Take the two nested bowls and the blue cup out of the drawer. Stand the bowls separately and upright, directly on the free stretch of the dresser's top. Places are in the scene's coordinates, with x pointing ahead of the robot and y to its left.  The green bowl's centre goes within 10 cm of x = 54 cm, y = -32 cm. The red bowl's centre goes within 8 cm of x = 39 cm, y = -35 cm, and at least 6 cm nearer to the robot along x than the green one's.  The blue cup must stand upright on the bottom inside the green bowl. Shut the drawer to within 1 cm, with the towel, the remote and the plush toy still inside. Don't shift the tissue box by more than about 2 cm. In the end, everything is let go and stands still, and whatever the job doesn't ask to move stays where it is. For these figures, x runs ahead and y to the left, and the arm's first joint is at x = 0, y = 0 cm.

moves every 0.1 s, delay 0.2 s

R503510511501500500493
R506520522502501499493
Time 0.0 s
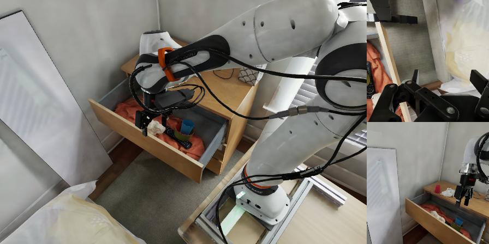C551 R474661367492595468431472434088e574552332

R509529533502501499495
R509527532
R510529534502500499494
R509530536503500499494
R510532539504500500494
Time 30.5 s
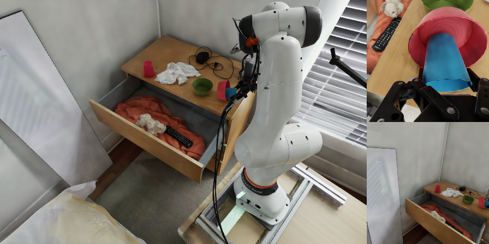C551 R568714471435574518527500596073e566576394

R501501499500500499460
R500501498
R500501498
R500501498
R500501498
R507496496
R513492493
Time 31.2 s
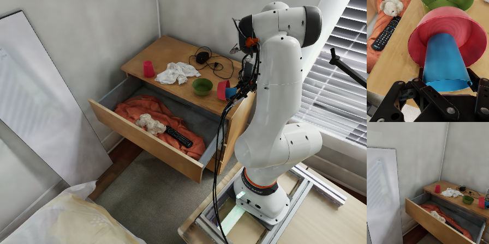C551 R568714471436574518527500596073e566576394

R520488491
R522484489
R519472488
R514460489
R505442490500498504490
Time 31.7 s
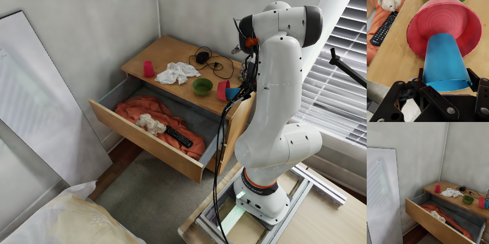C551 R576714470438576519529499596073e567575393

R498428491499499505490
R494419492499500505490
R491415491499500505490
R490435489498500505490
R490456487498500505490
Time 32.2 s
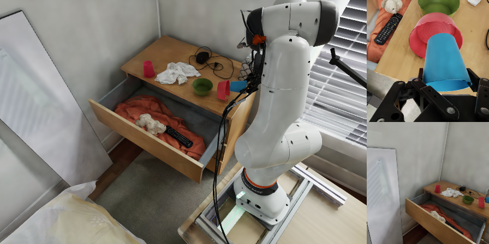C551 R579696471439577520527496596073e569568384

R491477486497500505490
R493489486496499504490
R494493488496499503490
R495492490496499503490
R496491493497499503490
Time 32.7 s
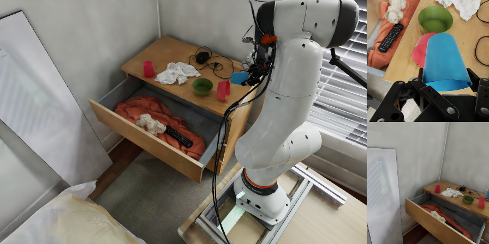C551 R578687470438575521528497596073e571562376

R498491496
R500493498
R501495500
hold
hold
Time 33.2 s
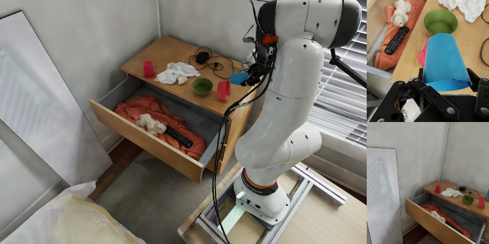C551 R577685468436574518527500596073e571562375

R501502500
R501502500
R501502500
R501502500
R500502500
R500502501
R499502501
R499502501
R496481502
R494459503
R489457506502497493490
R484459509503495486490
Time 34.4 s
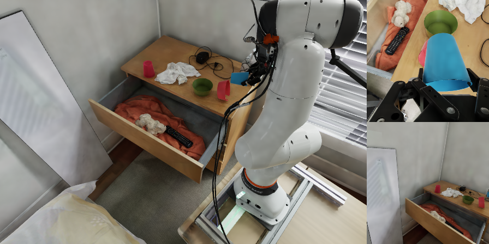C551 R577683467436575517526501596073e572560373

R477472511505493480490
R472485513505492477490
R469495512506492476490
R470500511506492476490
R472501510506492476490
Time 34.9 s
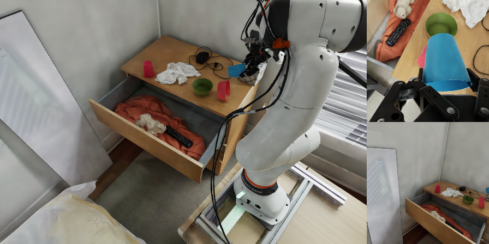C551 R570673471452587513515494599073e571557364

R474500510506492476490
R474498511506491477490
R473497512507491477490
R472497512507491477490
R471497512507491478490
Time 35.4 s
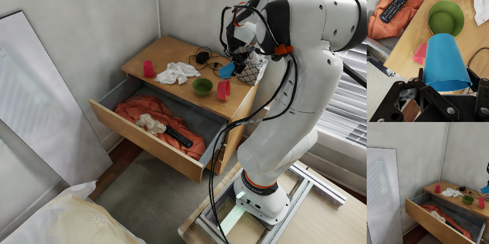C551 R561674474480597512498488599073e567556361

R470497513507491478490
R470497514507490478490
R471498516506490478490
R470498519506490478490
R469500521506490478490
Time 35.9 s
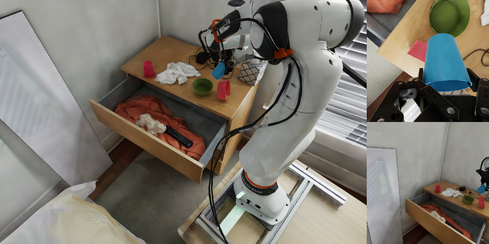C551 R552673476508598516481486597073e563556362

R469501520505490477490
R469502520504490476490
R469501520503490476490
R468500520503490476490
R468500520504490475490
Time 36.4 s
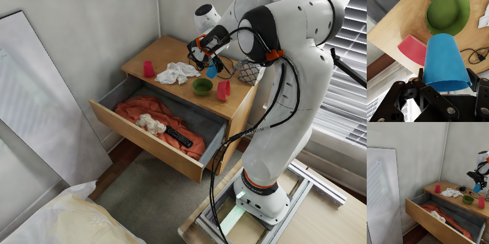C551 R543673480533591525464488593073e555558365

R467500520504490475490
R466501520504490475490
R473516517503493482490
R481531514502496489490
R489543512501498494490
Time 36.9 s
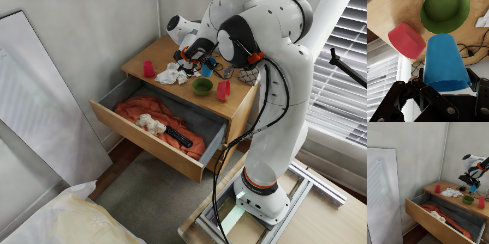C551 R534673485554578533451497587073e545563369

R493549511501499497490
R491552512
R490552513
R490553513501497500490
R490553513501497500490
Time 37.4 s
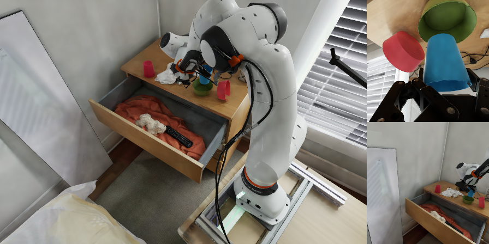C551 R534689485558575533452499587073e536571376

R490540512501497500490
R490529512502497501490
R489520511502497501490
R489513510502497502490
R490510509501497502490
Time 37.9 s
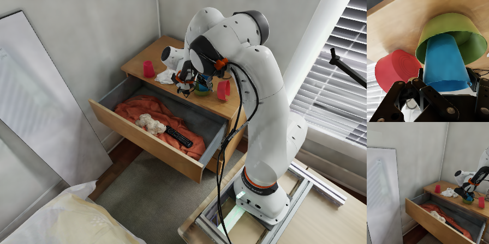C551 R534703486559574533451500587073e530577381

R491509509501497501490
R491509508501497501490
R491508508501497501516
R490507507501497501516
R490506508501498502516
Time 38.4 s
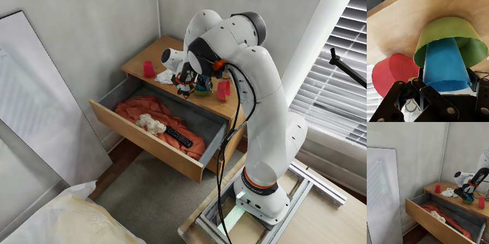C551 R534705486559574533451500587073e529579382

R490505507501498502510
R492504506
R495504504
R497503502
hold
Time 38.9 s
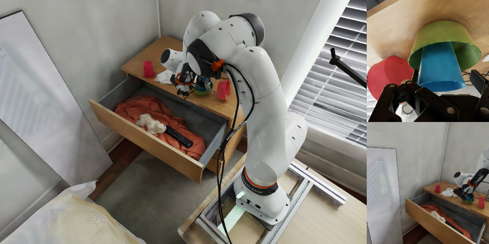C551 R531706488557574535450499586088e529580382

hold
hold
R500498498
R500499498
R493490492
R486481487
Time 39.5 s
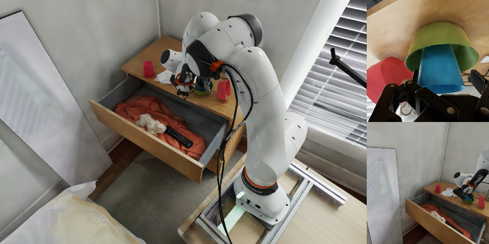C551 R531707489557574535450498586088e528581382

R480472482
R478464478
R480460474
R482459472
R490469476
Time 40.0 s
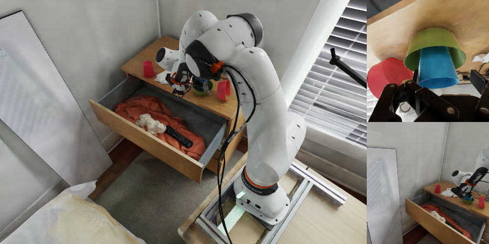C551 R523700487556575536449496586088e528578379

R498480479
R505490483497501498500
R509495485497500498500
R509496486497500498500
R508495487497500498500
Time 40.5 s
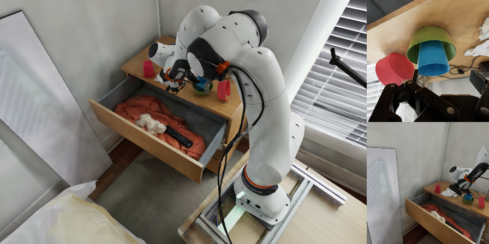C551 R519694484556574537449496586088e529575375

R506494489
R503494492
R500495496
R500497499
hold
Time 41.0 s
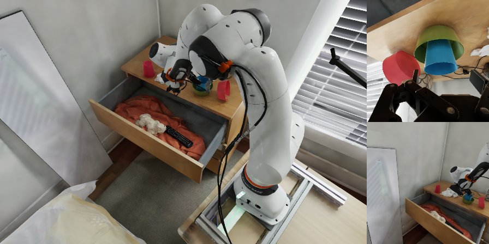C551 R521693480557574534450499586088e530573374

R501501503
R501502503
R501502503
R500502503
R500502503
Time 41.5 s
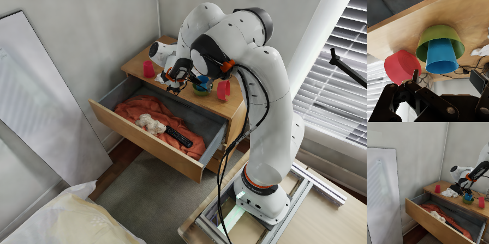C551 R521692480557574535449499586088e531572374

R499502503
R499502502
R498502502
R498502502
R503483502500499501500
R507464501
R510462500495492503500
R512465498491486505500
R515476494487481507495
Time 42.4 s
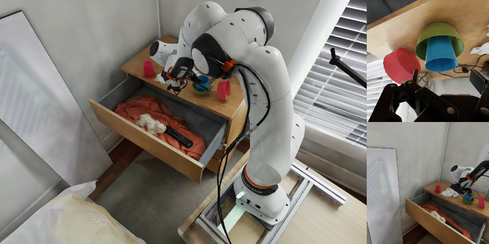C551 R521688481556575535447499585088e533570373

R515487490485478509495
R514495487484477510494
R512498485484477511500
R511499484484478511500
R511499485484478511500
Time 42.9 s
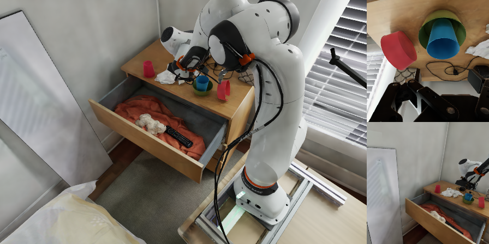C551 R528682482543583535428509569081e543564370

R511498486484477511495
R511498487485477511495
R511498488485477511493
R511498488486477511500
R511497489486477511495
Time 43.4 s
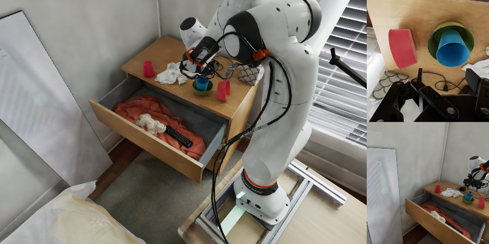C551 R533683480526593526411513544076e551561369

R511497490487477511500
R511497491487477510500
R512497490486478510500
R512496490485478509495
R511495492485478509495
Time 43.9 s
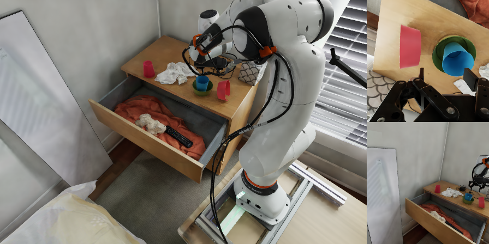C551 R539683478510599514401508515071e556560369

R513494495490485513493
R514495497494491517500
R518497497498499521493
R521497495500504524500
R522497492502508526493
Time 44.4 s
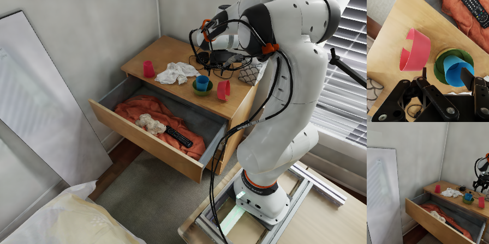C551 R545683476493600502400493496062e560560370

R522497490503509526500
R521497489504510526493
R520497490504510526500
R519498490504510527492
R519499491504510527500
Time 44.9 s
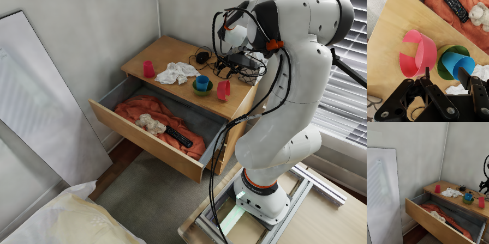C551 R554684475463593507408462506050e566559371

R520501493504510526493
R521505495504511526500
R521508497504510524493
R519511499503510522495
R517511500503508518500
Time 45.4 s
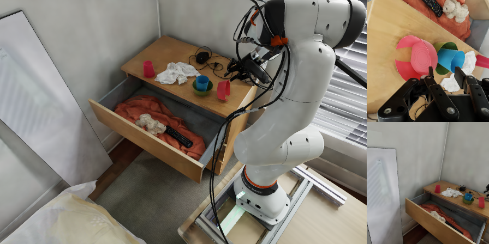C551 R561685471436575517426434514042e572560372

R511508502502506512500
R508506504502505510500
R507504505502505509500
R508504506502505510500
R511505505502506510500
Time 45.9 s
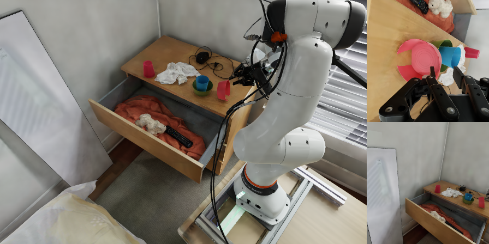C551 R564688470426563522439422517038e576563377

R514506506502506510500
R513506506502505509500
R511504507502504506500
R508503508502503504500
R506501508501503502500
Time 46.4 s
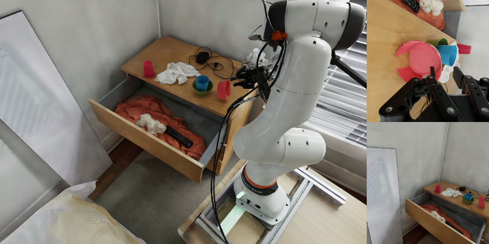C551 R566690469420555526448416518038e578565380

R505500508501503501500
R505499508501503501500
R505500506
R503501503
R501502501
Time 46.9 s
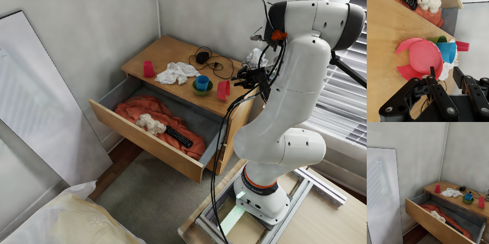C551 R568689470420553529450415518038e579566381

R499502500
R498501500
hold
hold
hold
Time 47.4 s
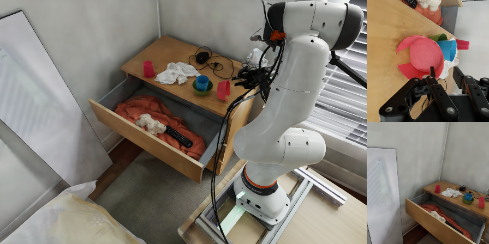C551 R568690471420553529450415518038e579566382

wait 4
R487504504499499499500
R474508508499498497500
R468514510499498497500
R467519512499499497500
R474521511
R482520509
